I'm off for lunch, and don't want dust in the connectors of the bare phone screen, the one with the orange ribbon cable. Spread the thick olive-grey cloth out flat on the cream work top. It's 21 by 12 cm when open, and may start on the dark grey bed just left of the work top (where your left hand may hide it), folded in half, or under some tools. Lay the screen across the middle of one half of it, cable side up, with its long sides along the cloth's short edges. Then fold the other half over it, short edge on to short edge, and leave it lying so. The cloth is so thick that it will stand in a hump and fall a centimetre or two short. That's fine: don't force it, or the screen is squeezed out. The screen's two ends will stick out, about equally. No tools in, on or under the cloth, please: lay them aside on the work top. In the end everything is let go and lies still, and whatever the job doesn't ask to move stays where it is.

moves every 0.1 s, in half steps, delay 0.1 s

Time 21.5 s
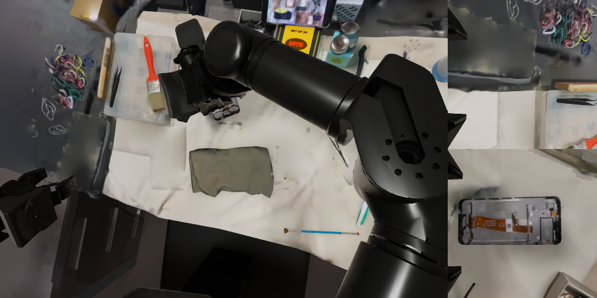C604 R458668277496600499595504532092e526585240 L360649230507589544599500484083e326590137

R490508521502498494500
R497514508e484514499
R502520504
R500524498
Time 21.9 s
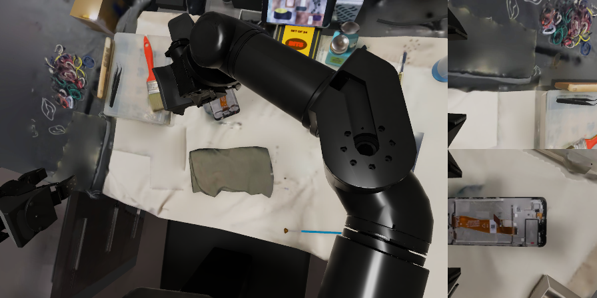C604 R456670281500600501594500534093e518586241 L360649230507589544599500484083e326590137

R498518496
R498514498
R500514498
R500514498
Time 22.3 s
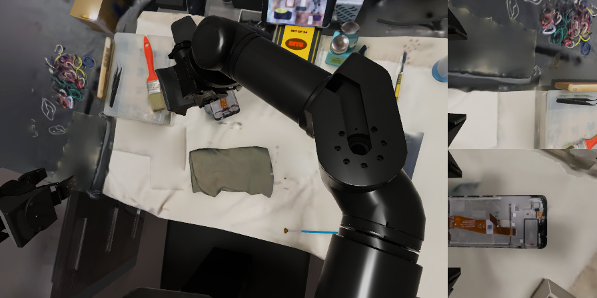C604 R455673281499600501594500534093e517588241 L360649230507589544599500484083e326590137

R502516498
R500514498
R502508496
R500504496
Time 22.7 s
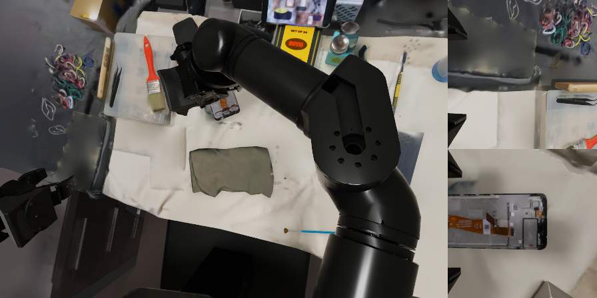C604 R455675281499600501594500534093e516589241 L360649230507589544599500484083e326590137

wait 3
R500516500
R498526500
R498526500
R498520500
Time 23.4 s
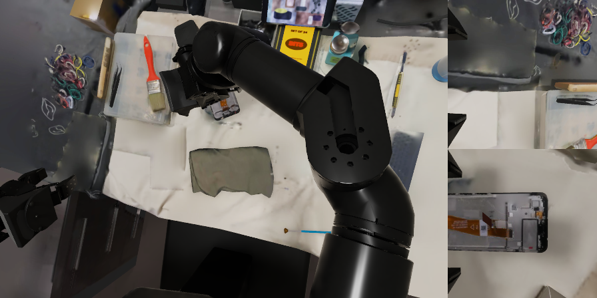C604 R455678281499600500594500534093e515590241 L360649230507589544599500484083e326590137

R498518500
R498516500
R498514500
R500510500
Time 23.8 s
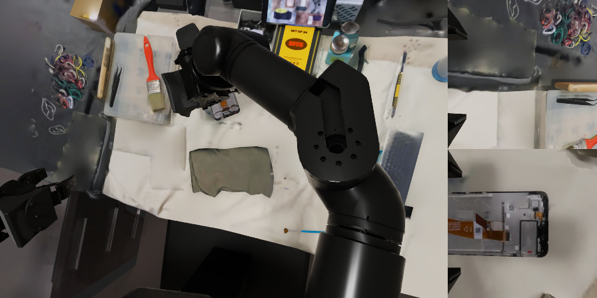C604 R455681281499600500594500534093e513591241 L360649230507589544599500484083e326590137

R502510500
R500512500
R500510500
R500506498500500500488
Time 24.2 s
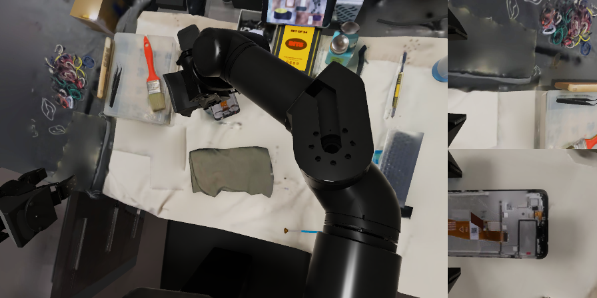C604 R455683281499600500594500534093e512592241 L360649230507589544599500484083e326590137

R500502500500500500488
R500502500500500500481
R500504502500500500488
R500502500500500500482
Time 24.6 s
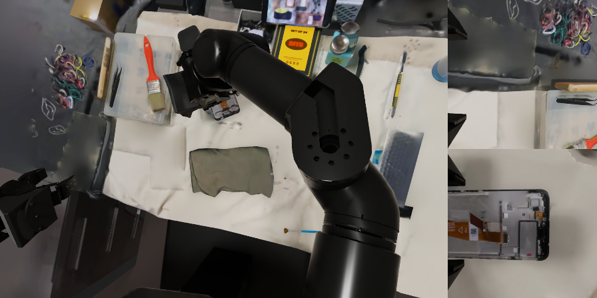C604 R455684281500600500594500534077e512592240 L360649230507589544599500484083e326590137

R500504500500500500486
R500504498500500500489
R502506498500500500489
R502506496500500500489
R502506496
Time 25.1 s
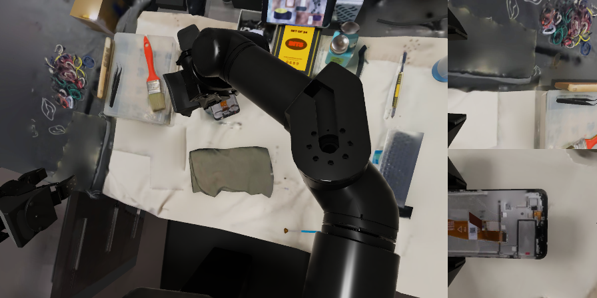C604 R454683282500600500594500534073e512592241 L360649230507589544599500484083e326590137

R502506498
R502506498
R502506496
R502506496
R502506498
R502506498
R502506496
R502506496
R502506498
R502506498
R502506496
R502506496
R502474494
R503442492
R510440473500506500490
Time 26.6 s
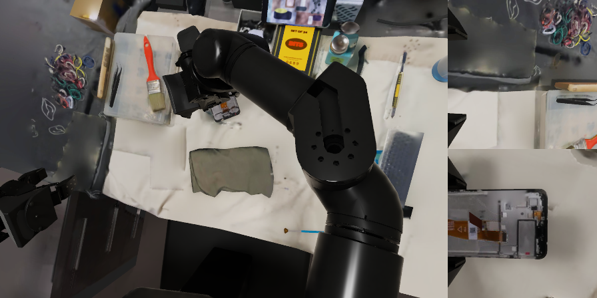C604 R455681280500600499594500534073e515592240 L360649230507589544599500484083e326590137

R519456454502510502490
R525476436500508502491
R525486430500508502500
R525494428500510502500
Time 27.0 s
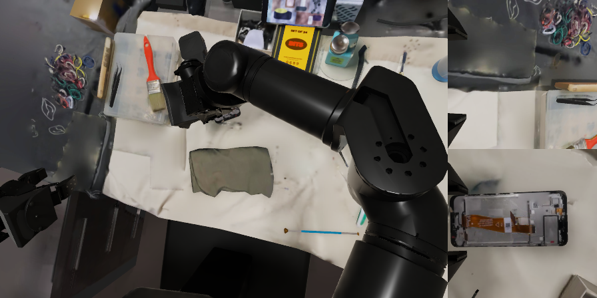C604 R459673272500600501596499528063e527590238 L360649230507589544599500484083e326590137

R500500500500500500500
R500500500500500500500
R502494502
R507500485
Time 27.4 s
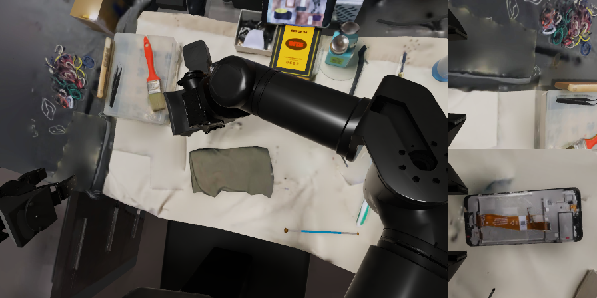C604 R460673268500600501597499526063e532591236 L360649230507589544599500484083e326590137

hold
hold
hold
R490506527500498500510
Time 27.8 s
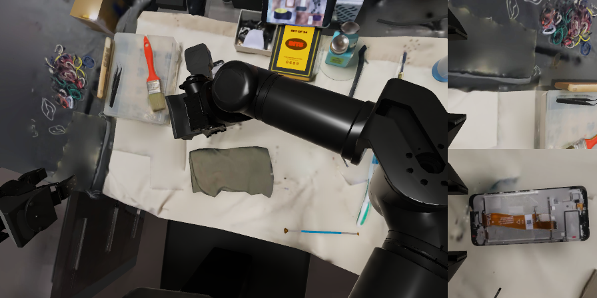C604 R461673266500600501597500525063e532591236 L360649230507589544599500484083e326590137

R480512550500496500510
R475514568500494500525
R477514568500494500520
R481512562500496498513
